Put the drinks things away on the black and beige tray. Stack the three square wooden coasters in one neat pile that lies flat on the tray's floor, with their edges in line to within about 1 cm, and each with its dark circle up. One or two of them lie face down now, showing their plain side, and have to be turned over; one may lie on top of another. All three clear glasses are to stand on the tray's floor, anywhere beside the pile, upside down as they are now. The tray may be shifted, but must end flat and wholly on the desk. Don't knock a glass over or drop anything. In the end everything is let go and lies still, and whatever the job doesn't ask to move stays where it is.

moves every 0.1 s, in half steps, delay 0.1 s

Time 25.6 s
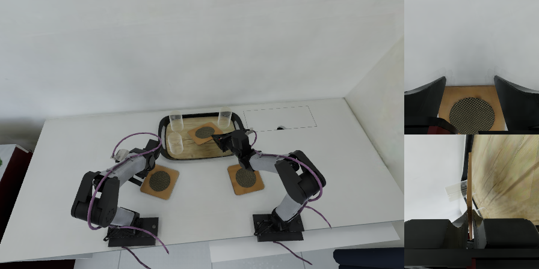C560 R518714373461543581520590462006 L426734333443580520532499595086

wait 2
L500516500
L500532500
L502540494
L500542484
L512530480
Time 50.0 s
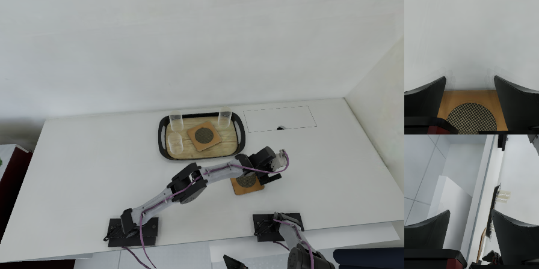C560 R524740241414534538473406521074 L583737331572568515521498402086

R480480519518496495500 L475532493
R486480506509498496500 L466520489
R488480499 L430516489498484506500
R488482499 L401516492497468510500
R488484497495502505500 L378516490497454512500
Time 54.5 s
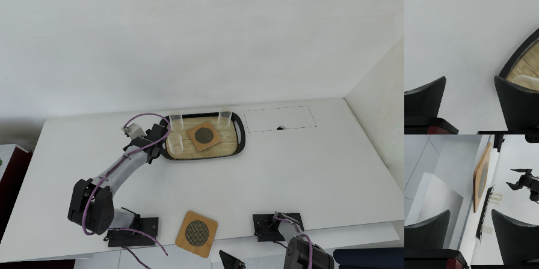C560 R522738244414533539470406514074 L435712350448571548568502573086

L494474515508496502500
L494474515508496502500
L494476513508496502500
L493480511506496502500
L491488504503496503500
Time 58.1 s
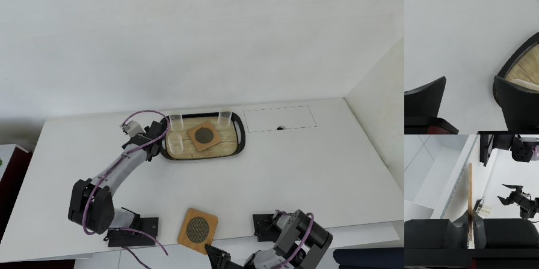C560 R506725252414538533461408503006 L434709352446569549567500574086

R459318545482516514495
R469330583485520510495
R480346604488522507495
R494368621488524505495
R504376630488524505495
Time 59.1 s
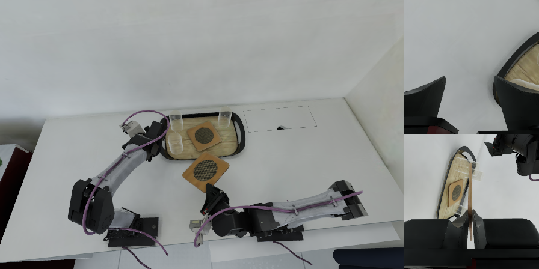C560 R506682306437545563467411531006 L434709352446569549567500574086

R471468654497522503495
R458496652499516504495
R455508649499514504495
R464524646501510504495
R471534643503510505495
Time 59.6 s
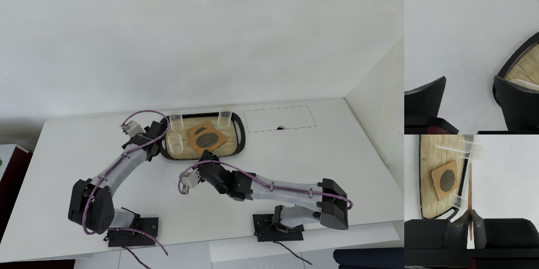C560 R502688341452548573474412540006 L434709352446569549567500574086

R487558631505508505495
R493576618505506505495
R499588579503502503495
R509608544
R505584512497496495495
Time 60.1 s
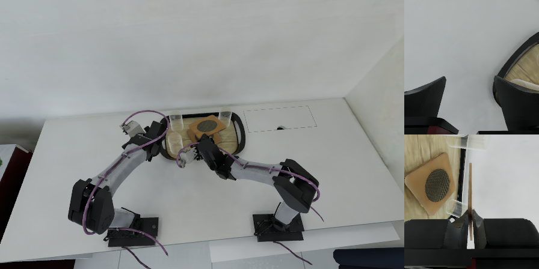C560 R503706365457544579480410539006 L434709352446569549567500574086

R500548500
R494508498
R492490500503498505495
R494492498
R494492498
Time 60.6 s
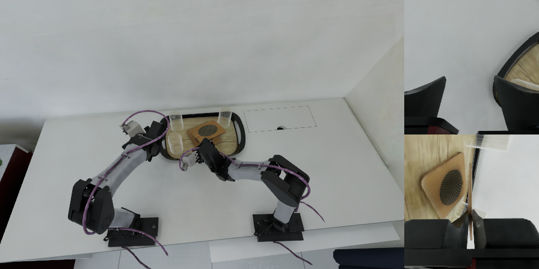C560 R504713364457547577478412541006 L434709352446569549567500574086

R494492498
R494492498
R496494499
R496494499
R496496499
R498496499
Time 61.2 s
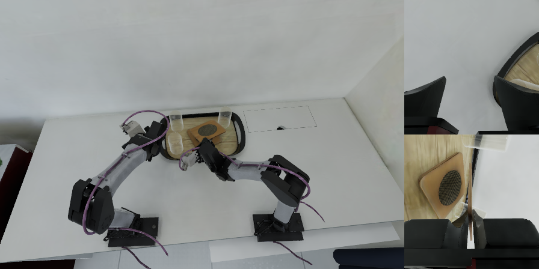C560 R503713365457546578478411540006 L434709352446569549567500574086

R498496499
R498496499
R500496500
R500496500
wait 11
R487512509502502501495
R476526518502504499495
R471544523501506496495
R470554525500508494495
R478532521501506496495
R481514516504506501495
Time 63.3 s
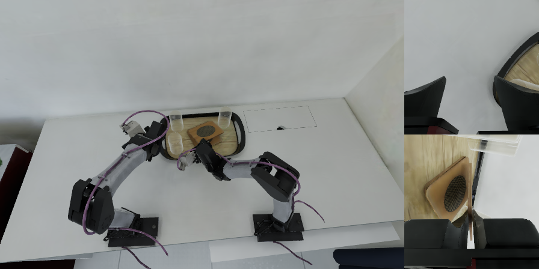C560 R501721367459547578477412541006 L434709352446569549567500574086

R484504512504504501495
R485508508
R488510507
R488506507
R488508507497504497514
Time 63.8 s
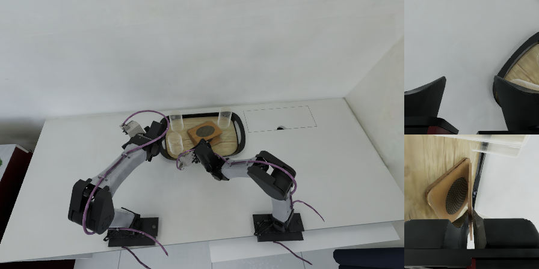C560 R500721368458546578478411540006 L434709352446569549567500574086

R488512507493504496505
R488524507476504487521
R488536505462504481514
R486534505453502481521
R480532505450502484512
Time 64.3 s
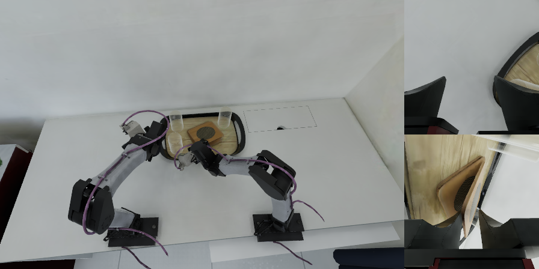C560 R501725366468566568465425556033 L434709352446569549567500574086

R491530494463504492507
R499526481475504499500
R506514469485502502500
R509494465489502501500
R545480494494512500500
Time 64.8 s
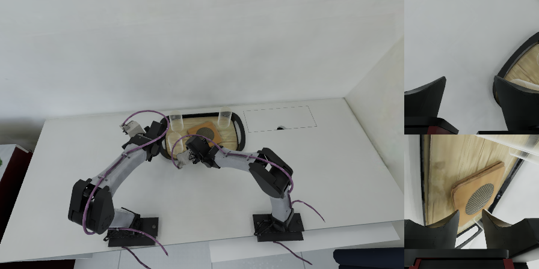C560 R502727364473578557463437568040 L434709352446569549567500574086

R572470526496520501500
R609474557498532501500
R646484579496542499500
R664488576496546499500
R666488566496544499500
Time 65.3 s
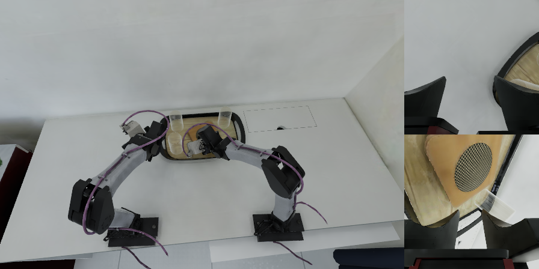C560 R523720375483577561479437574040 L434709352446569549567500574086

R668486552496544499500
R669486542496544499500
R673486528494544498500
R675488519494544498500
R676486509496544501500
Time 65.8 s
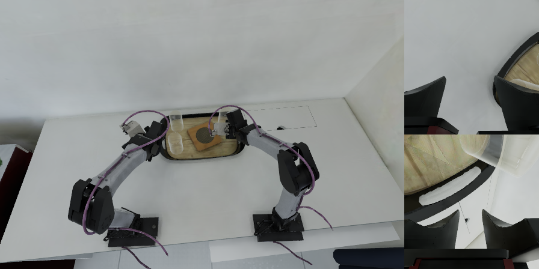C560 R558716387504578563503437578040 L434709352446569549567500574086

R675486498498544501500
R664488485496542501500
R652492475494540500500
R608498476496528501500
R569500482496520501500
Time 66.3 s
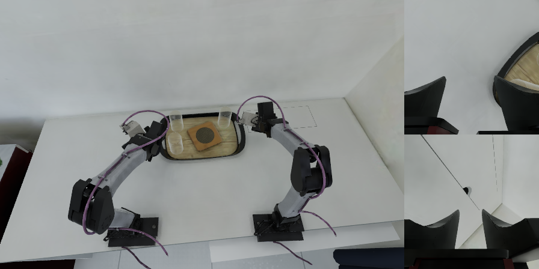C560 R592711387521577559525437573040 L434709352446569549567500574086

R531504486496510501500
R511506489496504501500
R506506491
R507506489
R507506489
R507506489
R505508491
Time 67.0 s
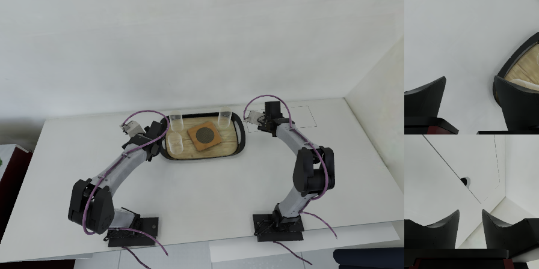C560 R595711386523578559527437573040 L434709352446569549567500574086

R502508492
R501504496
R501504498
hold
hold
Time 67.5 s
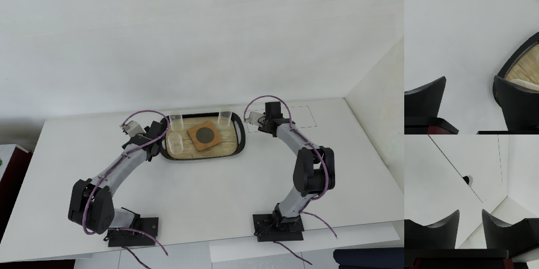C560 R596712385523578557528438573040 L434709352446569549567500574086

R464506503503506513500
R428510505506510524500
R376516506509516544500
R328518509511518557500
R304518503509524565500
R302518498506528570500
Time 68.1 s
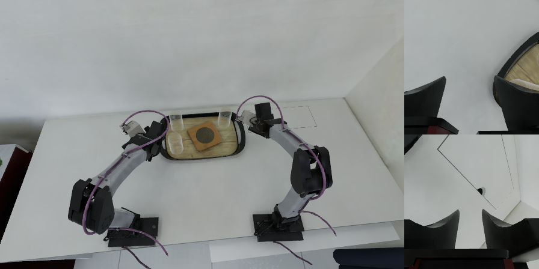C560 R575714383510581558548445568040 L434709352446569549567500574086

R304522482498532570500
R305522472492534568500
R306518460488536567500
R306514451484536566500
R313510441479536561500
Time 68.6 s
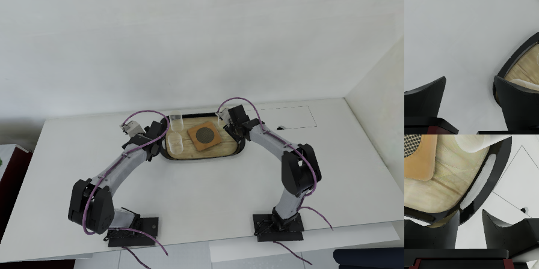C560 R540717375489583555577472558040 L434709352446569549567500574086

R319508434476534558500
R364528451482528545500
R408550471486520529500
R451568491491512516500
R474586489490506506500
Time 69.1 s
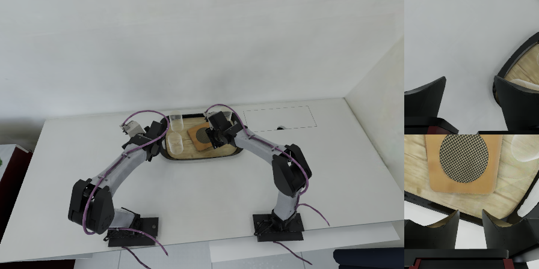C560 R518720367474582551589499546040 L434709352446569549567500574086

R485590486492500500500
R485584486492498498500
R487568488494496498500
R484556489495496496500
R482542499495496496500
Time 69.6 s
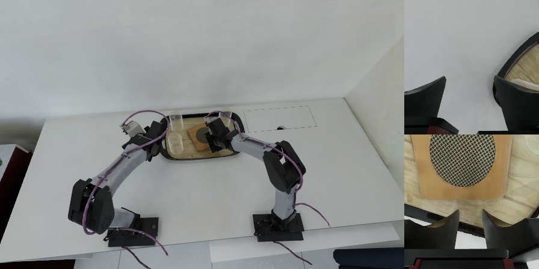C560 R518731367475583550590501544040 L434709352446569549567500574086

R478532506497496497500
R474524514
R469510523
R469502523501496502500
R472500517
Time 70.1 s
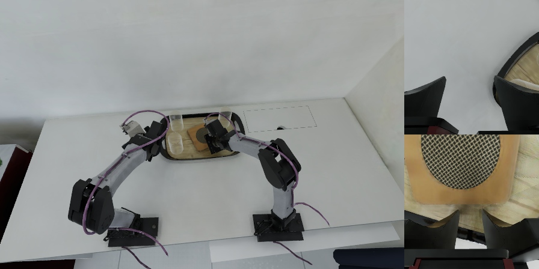C560 R517735368476584548590500544040 L434709352446569549567500574086

R476504510
R479508509
R479508509
R479508509
R482506504
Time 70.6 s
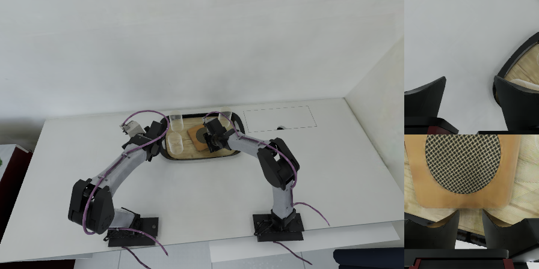C560 R516735369476584548590501544040 L434709352446569549567500574086

R487502501
R490498499
R492498500
R496500501
hold
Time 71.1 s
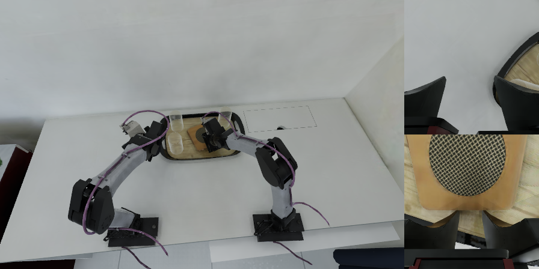C560 R514735369475584548589501545040 L434709352446569549567500574086

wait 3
R504486493
R508470486
R508430486
R504390493
R522370525511508507500
R546368550516516511500
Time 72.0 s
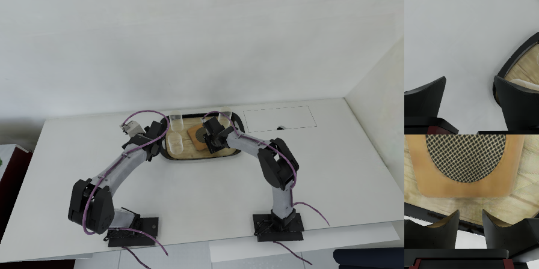C560 R516728366478587544589500545040 L434709352446569549567500574086

R601398563512530508500
R650426574509542505500
R676440569508546502500
R679438559508546502500
R678434540508546500500
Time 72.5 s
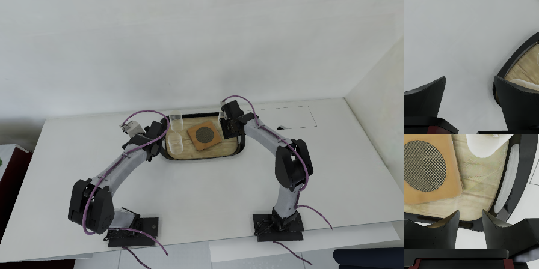C560 R542717379488586550598501521040 L434709352446569549567500574086

R678434530508546500500
R665434518510542501500
R655436509510540501500
R610446501508528500500
R571456499509518498500
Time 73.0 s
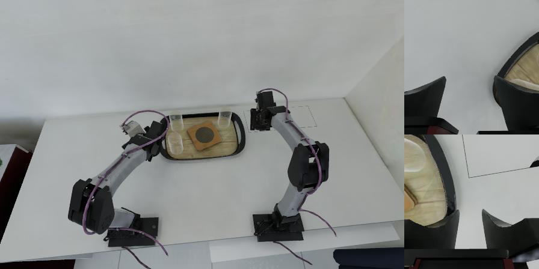C560 R574710383503586551600501492040 L434709352446569549567500574086

R536464497509508498500
R520468495507504498500
R516468496507504498500
R516468496507504498500
R515468498509504498500
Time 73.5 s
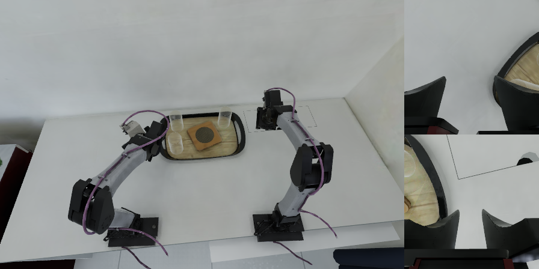C560 R576710383504586551600501490040 L434709352446569549567500574086

R515468498509504498500
R513472497507504498500
R513486497
R511498497
R509504498
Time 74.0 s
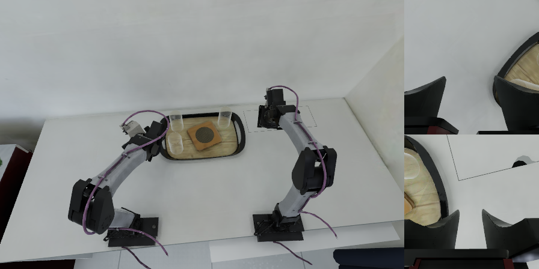C560 R577705383505584554599501489040 L434709352446569549567500574086

R504504499
hold
hold
hold
hold
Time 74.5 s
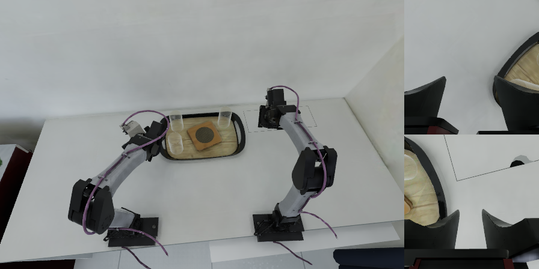C560 R578705383506584554599501489040 L434709352446569549567500574086

hold
hold
hold
hold
hold
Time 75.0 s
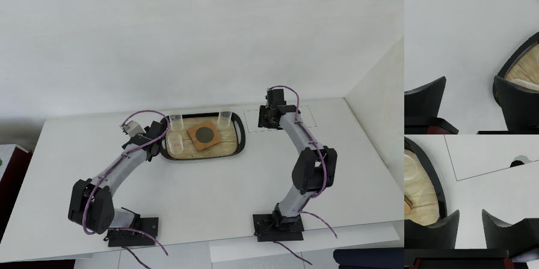C560 R578705383506584554599501489040 L434709352446569549567500574086

hold
hold
hold
hold
hold
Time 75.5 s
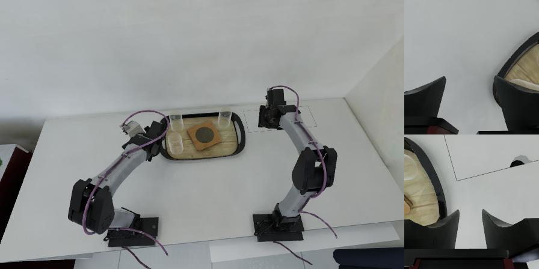C560 R578705383506584554599501489040 L434709352446569549567500574086

done
